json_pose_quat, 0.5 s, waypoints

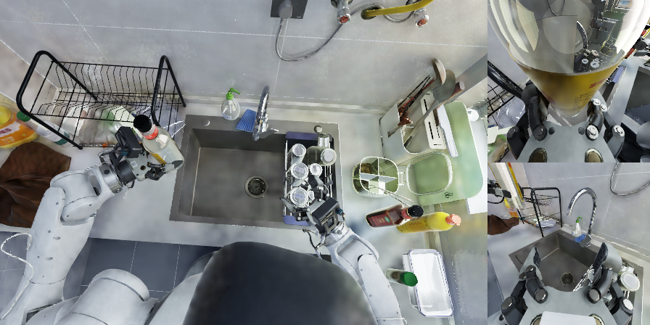R 379 -58 246, 59 81 6, 81 -59 0, 104. L 362 292 310, 75 -62 -23, -63 -77 0, 71. Camera 185 38 931, 31 9 -95, 28 -96 0
{"right": {"position": [0.379, -0.058, 0.246], "rotation": [0.329, -0.612, -0.312, -0.648], "gripper": 0.104}, "left": {"position": [0.362, 0.292, 0.310], "rotation": [0.210, 0.737, -0.263, 0.586], "gripper": 0.071}}

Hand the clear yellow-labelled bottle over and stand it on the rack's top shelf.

{"right": {"position": [0.354, -0.206, 0.161], "rotation": [0.195, -0.683, -0.196, -0.676], "gripper": 0.105}, "left": {"position": [0.419, 0.476, 0.361], "rotation": [0.046, 0.783, -0.056, 0.618], "gripper": 0.032}}
